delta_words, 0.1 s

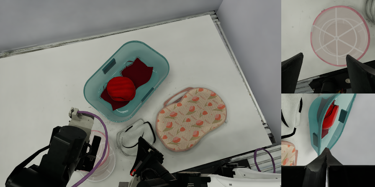R 2 627 49, -58 57 59, -52 -81 27, 0. L -200 604 21, -6 88 47, 95 19 -23, 79. Camera 792, 0 94 33, 100 0 0

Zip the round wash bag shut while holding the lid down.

R right 0 tipaway 0 L left 2 down 13 away 27 tipnear 10 ccw 21 tipright 11 open 1
